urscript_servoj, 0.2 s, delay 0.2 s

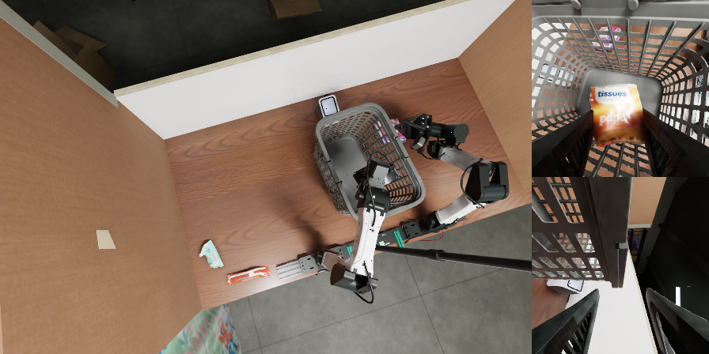R joints -12 108 57 76 -77 -66, 431 -184 276, 43 90 8, -3 -8 100, 57. L joints -32 82 85 -60 16 39, 269 21 271, 29 -51 -81, -95 -27 -17, 56. Camera 183 463 1190, 21 -7 -97, -29 -96 0
servoj([-0.2054, 1.8900, 0.9872, 1.3223, -1.3421, -1.1492]) # right
rq_move(100) # right
servoj([-0.5623, 1.4331, 1.4799, -1.0429, 0.2742, 0.6814]) # left
rq_move(103) # left

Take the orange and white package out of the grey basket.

rq_move(97) # right
servoj([-0.2724, 1.2400, 1.6090, -1.1471, 0.2982, 0.6463]) # left
rq_move(130) # left
